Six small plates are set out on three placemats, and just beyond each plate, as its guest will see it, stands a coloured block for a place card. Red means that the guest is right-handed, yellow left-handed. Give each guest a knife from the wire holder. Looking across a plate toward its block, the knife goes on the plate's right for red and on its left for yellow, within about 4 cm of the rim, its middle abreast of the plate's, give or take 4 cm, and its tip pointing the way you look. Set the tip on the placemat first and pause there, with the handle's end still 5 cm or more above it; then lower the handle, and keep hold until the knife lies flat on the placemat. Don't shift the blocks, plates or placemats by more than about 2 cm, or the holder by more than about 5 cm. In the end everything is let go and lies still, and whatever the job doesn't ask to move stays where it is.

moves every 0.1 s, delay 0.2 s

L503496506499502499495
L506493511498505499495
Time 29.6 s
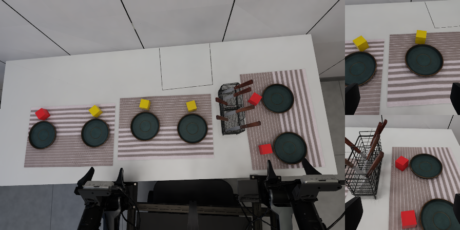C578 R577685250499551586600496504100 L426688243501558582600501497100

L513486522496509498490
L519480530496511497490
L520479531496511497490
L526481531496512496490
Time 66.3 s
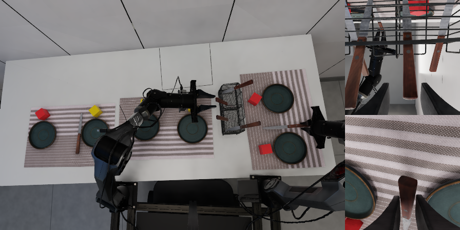C578 R619736284478595524511527404016 L526705305596528501499499600033

R505523501501498517500 L509512505
R503519501501498513500 L504509505
R501515501501498509500 L501508505
R499511501501498505500 L500508504499499502495
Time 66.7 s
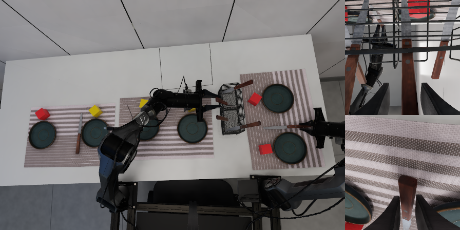C578 R622745285460589523506528404016 L530707306596528501499499600033

R499508500501498502500 L500508504499499502495
R499508500 L500508504498499502490
R499508500 L500509503498499502490
R499508500 L499508503499499502490
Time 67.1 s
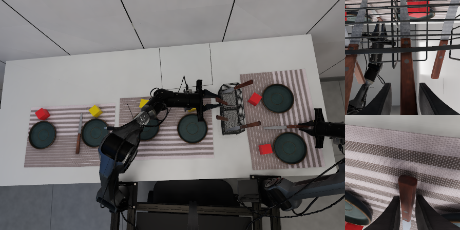C578 R622746285457587524505529404016 L530707306596528501499499600025

R498508499 L499505502500499501490
R498508499 L499502501500500501491
R498508499 L499502501500500500492
R498508499 L498497500500500500495
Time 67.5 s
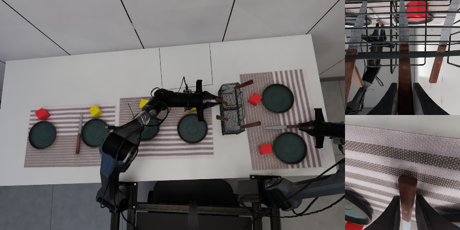C578 R622746285456587524505529404016 L530708307596529502498500600016

R498508499 L496493500500500500495
R498508499 L492483500500500500505
R498508499 L488472499
R498508499 L485461498
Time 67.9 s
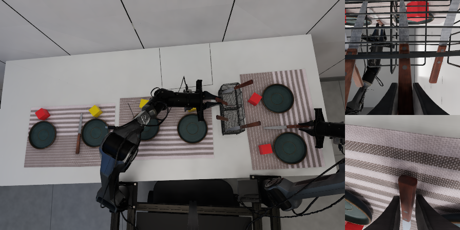C578 R622746285456587524505529404016 L530708306595530501498501600015

R498508499 L482454497
R498508499 L486462496499500498500
R498508499 L486462495
R498508499 L485461495
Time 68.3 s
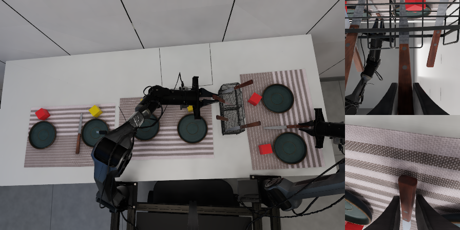C578 R622746285456587524505529404016 L525696307595531503497500600015

R498508499 L485461495
R498508499 L486462495
R498508499 L488466496
R498508499 L489470496
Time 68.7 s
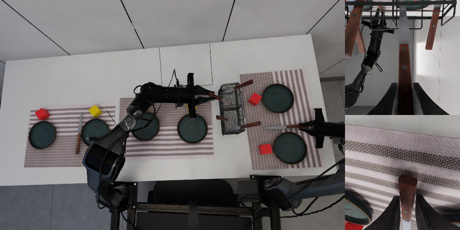C578 R622746285456587524505529404016 L521687306595530503497501600015

R498508499 L491474496
R498508499 L493477496
R498508499 L494480496
R498508499 L495482496
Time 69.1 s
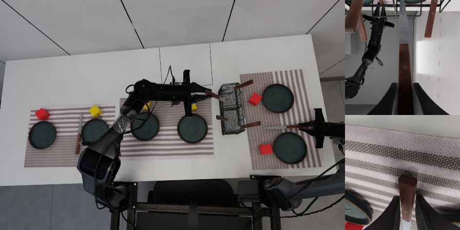C578 R622746285456587524505529404016 L518681306595530503497502600015

R498508499 L495483496
R498508499 L495482496
R498508499 L495482496
R498508499 L495484496
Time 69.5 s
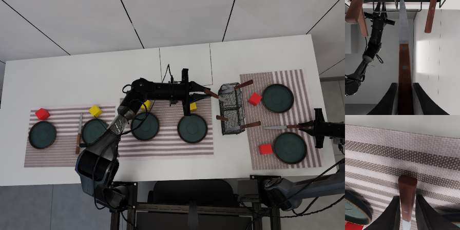C578 R622746285456587524505529404016 L517678306595530502497502600015

R498508499 L497487496
R498508499 L498489497
R498508499 L498490497
R498508499 L498490497
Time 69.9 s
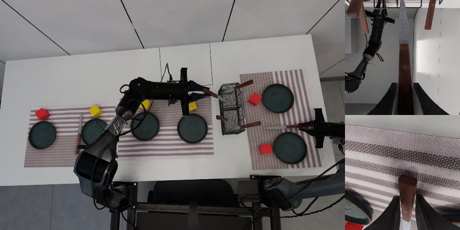C578 R622746285456587524505529404016 L516676306595530503497502600015

R498508499 L498490497
R498508499 L499492497
R498508499 L499494498
R498508499 L500497499
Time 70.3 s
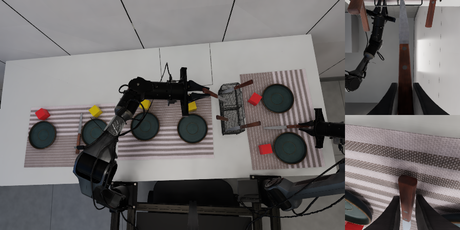C578 R622746285456587524505529404016 L516674306596529502498501600015

R498508499
R498508499
R498508499
R498508499
R498508499
R498508499499498500514 L495499497502500501500
R498508499499498500506 L490499494505501503500
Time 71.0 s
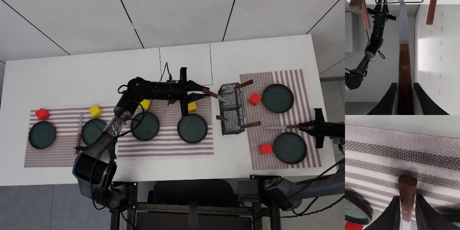C578 R622746285456587524505529404016 L516674305596529502498501600015

R498508498 L479501489510502507500
R498509496 L471506484513504510500
R499501497499499500500 L467512482516505513500
R501493497 L467515481517506515500
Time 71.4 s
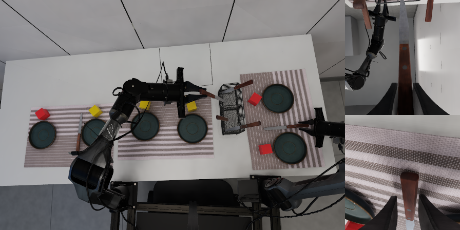C578 R622746286456586525504530405022 L511671303594533504499492600015

R501483497 L468519483517507517500
R503474496 L469521484517508517500
R496462500499498498500 L469523486517508518500
R490455504498497496500 L469524487517508518500
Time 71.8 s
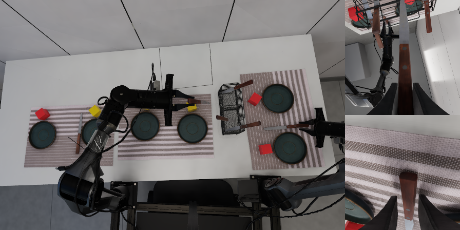C578 R622744286456587524505529404022 L500674297588547505509474596015

R491465503498497497500 L478518492511506513500
R481471508496495496507 L481517494509505511500
R474473512495494494507 L481517494508505510500
R467471515494493492500 L479518493510506512500
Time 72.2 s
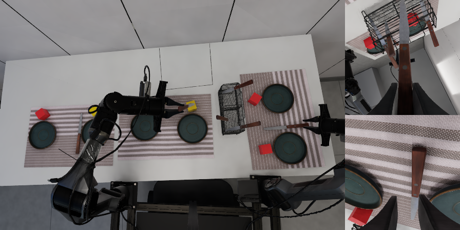C578 R620734287459589521508527404025 L493678294580559507520462590015

R475478510496495494500 L484515495507504509500
R475479509496496493506 L484515496507504509500
R472478510496496491506 L482516496507505510500
R467474512496496488500 L478517496509506512500
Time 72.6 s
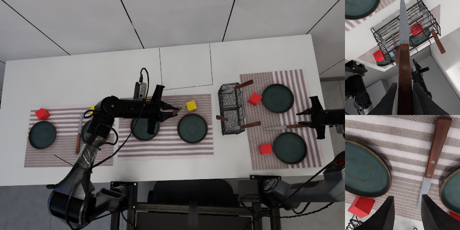C578 R612728292465593515516521404031 L487680292575566509528457586015

R473479510497497490500 L482515496507505510500
R474479510499497490500 L482516496507505510500
R473477511500497488500 L480517496507505510500
R470473514502497486500 L477518495508506512500
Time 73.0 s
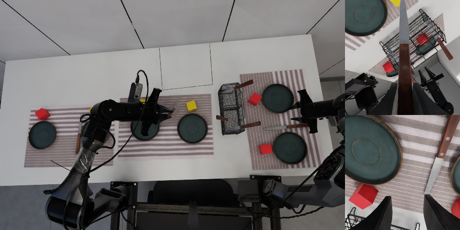C578 R602722296475596509522514404033 L482683290568572510537453580015

R476477512502499488500 L481515496506505510500
R477476513504499488500 L481515497507506510500
R475474515506499488500 L479516497507506511500
R471471517508499487500 L477518496508507512500
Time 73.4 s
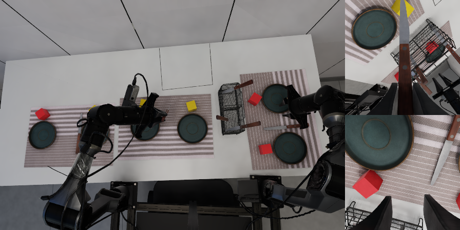C578 R592717299487599507528510404033 L476686288561578512546452575015

R478474514507500489500 L481515497506505510500
R478474514509501490500 L480515498507506510500
R475473515511501490500 L478516499507506511500
R470470517512500489500 L476517498508507512500
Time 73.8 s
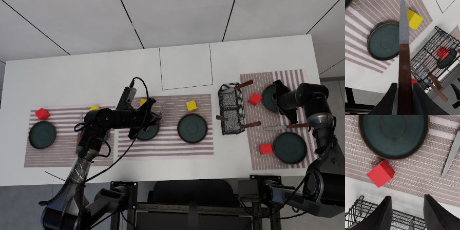C578 R583711303499599512530512406033 L470689286554583513556453568015

R476473514511501491500 L480515499507506510500
R476474516511501492500 L480514499507506510500
R474474518513501492500 L478515499507507511500
R469473520514501491500 L476517498508508512500
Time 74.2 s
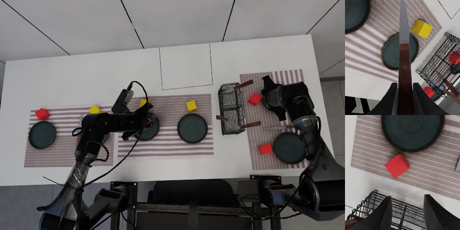C578 R574705307509597521532518407033 L464692285546587515565455561015

R476478516512501494500 L480515499506507510500
R475483518511502494500 L479515498506507511500
R472489521510501494500 L477516498507509512500
R468491523510501493500 L475518497507510513500
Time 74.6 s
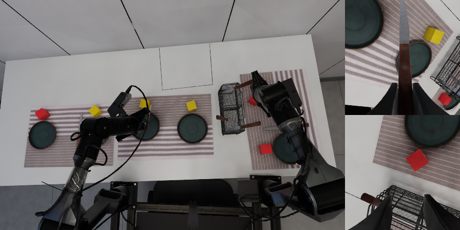C578 R564700312516593533533526409033 L458695283538591517574459553015

R472494520509500494500 L470521496508512515500
R477496517507500495500 L466524495508514517500
R487496511505500496500 L463526494508516518500
R494495506503500498500 L463527494508518519500
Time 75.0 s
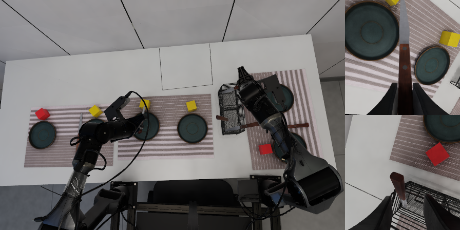C578 R554700319522589541535532412033 L450701281527594519585467541015

R499494502 L463529495508519518500
R500494501 L463530496508519518500
R500494501 L463532498507518517500
R500494501 L464532499506517516500
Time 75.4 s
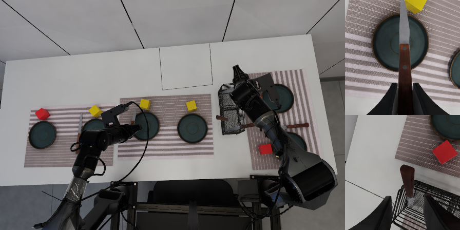C578 R553700320523588542535533412033 L438709277514597522596481522015

R501495500 L471526500505514513500
R501496500 L476526501504511510500
R500497500 L479526501503509508500
R500497500 L482526501502508507500
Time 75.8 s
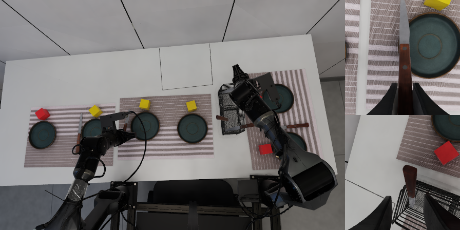C578 R552699321524587543535533413033 L429717276504597525600494508015

R500497499 L488526501501506506500
R501498499 L493524501500504504500
L495521500500503503500
L497515500500502502500
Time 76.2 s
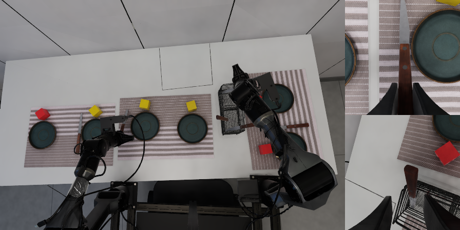C578 R552699321524587543536534413033 L425723277501596527600498502015

L497514499
L498515499
L498516498499502502500
L498516497499502502500
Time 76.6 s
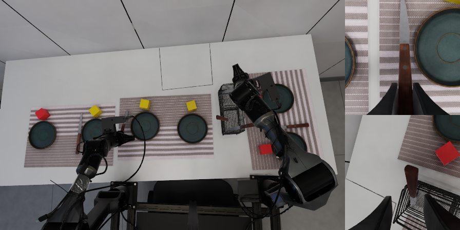C578 R552699321523587543535534413033 L424726277501596528600499502015

L498516496498503502500
L498516496498502501500
L499513496498502501500
L499511495498502501500
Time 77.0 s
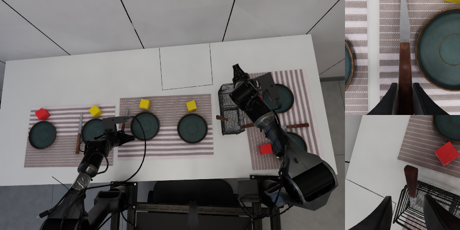C578 R552699321523587543535534413033 L424728278500596529600499502015

L499510495497502501500
L499509495497502501500
L499509495498502501500
L499509495
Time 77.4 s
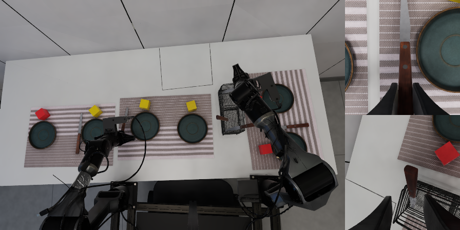C578 R552699321523587543535534413033 L424729278500596529600499502015

L500508495
L500505496
L500503498
L500501498
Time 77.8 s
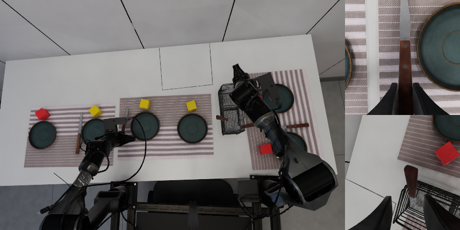C578 R552699321523587543535534413033 L424731277500596528600500501015

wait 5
R501504501499501499500 L500504499
R502508502497501499500 L500507497
R505516505495502499500 L499516494500501501500
R507523508492503499500 L499524492
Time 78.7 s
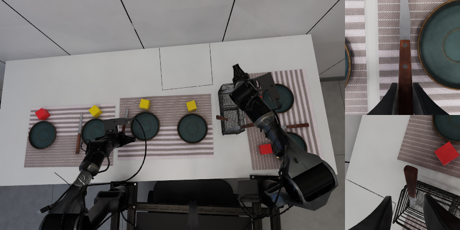C578 R553699320524587543535533413033 L424732276500596528600500500015

R509526508491503499500 L499530492
R508526507491503499500 L499532492
R505520505493503499500 L499529495
R503515503495502500500 L499525497
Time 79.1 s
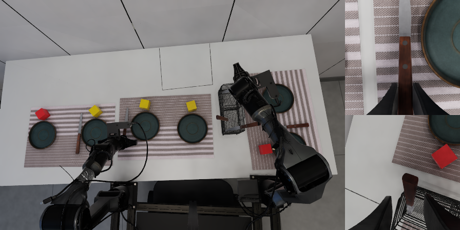C578 R555705323527589536534526410033 L424741273499596527600501498015

R501509501496501501500 L499519499
R500507501 L499514500
R500506501498501501495 L500509500
R500506500498501500495 L500508500
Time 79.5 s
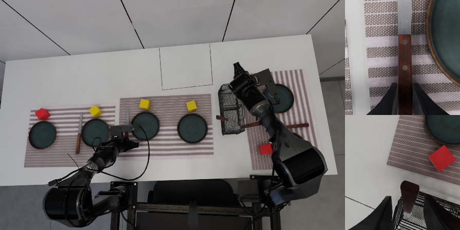C578 R556707324528590533533523409033 L424748272499596528600501497016

R500506500498501500490 L500507499
R500506500499501501490 L500507498
R500505500499501501490 L500506497
R500503500499501501490 L500506496
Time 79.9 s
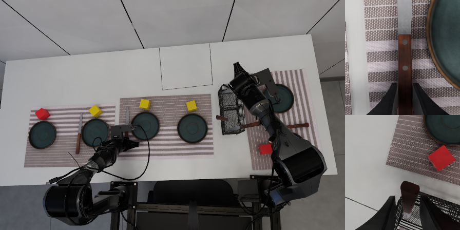C578 R556708324528591532533522408021 L424748273499596530600501497015

R499502501500500500492 L500507496
R499502501500500500492 L500507496
R499498500501499500495 L500507496
R499495499502498499495 L500506496
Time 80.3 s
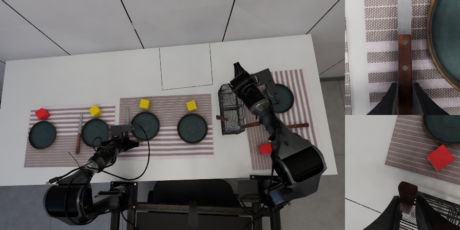C578 R556708324528591531532522408016 L423748273499595530600501498015

R499486497504495498505 L500506496
R499477495507492497500 L500507495
R501465492510488495500 L500507495
R500457492512486494500 L500507495
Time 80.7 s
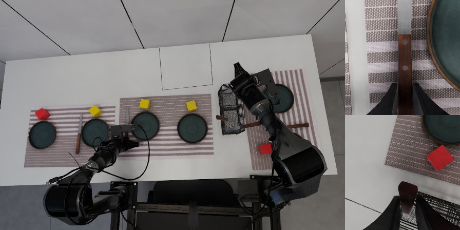C578 R556706322528590533534522409016 L423748273499595530600501498015

R500452492514484493500 L500507495
R500451491514483492500 L500507495
R500463493511487493500 L500507495
R500464493511487493500 L500507495
